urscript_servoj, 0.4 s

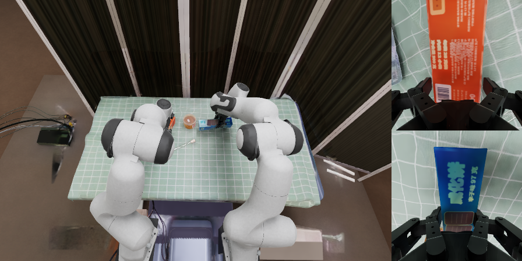R joints -2 34 10 -106 18 137 26, 626 -123 76, -5 30 -95, -98 -21 -1, 47. L joints -33 26 26 -131 2 156 -36, 542 226 51, 7 20 -98, -33 -92 -21, 85. Camera -113 -8 1181, 52 1 -85, 6 -100 2
servoj([-0.0431, 0.5946, 0.1807, -1.8530, 0.3071, 2.3969, 0.4485]) # right
rq_move(115) # right
servoj([-0.5739, 0.4470, 0.4624, -2.2859, 0.0373, 2.7277, -0.6330]) # left
rq_move(1) # left

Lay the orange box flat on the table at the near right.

servoj([0.0043, 0.4300, 0.2097, -2.0521, 0.3572, 2.4513, 0.5418]) # right
rq_move(236) # right
servoj([-0.5406, 0.4671, 0.4381, -2.2625, 0.0218, 2.7287, -0.6093]) # left
rq_move(0) # left
